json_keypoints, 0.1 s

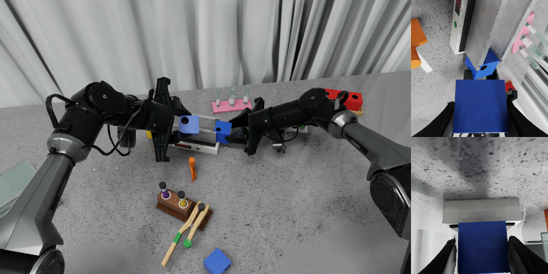R 465 -82 57, 28 71 -64, -93 37 -1, 40. L 424 40 155, 32 -60 -74, 88 -10 46, 40. Camera 8 50 657, 60 -8 -80, -14 -99 0
{"right": {"points": [431.1, -167.4, 134.5, 492.9, -93.0, 57.4, 437.4, -71.2, 57.0]}, "left": {"points": [386.1, 111.4, 243.0, 450.5, 36.5, 168.6, 397.8, 42.6, 140.9]}}

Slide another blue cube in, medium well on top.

{"right": {"points": [432.4, -165.0, 131.9, 475.6, -83.5, 54.5, 457.0, -76.2, 54.4]}, "left": {"points": [385.9, 111.4, 242.9, 433.0, 38.5, 159.4, 415.4, 40.6, 150.1]}}
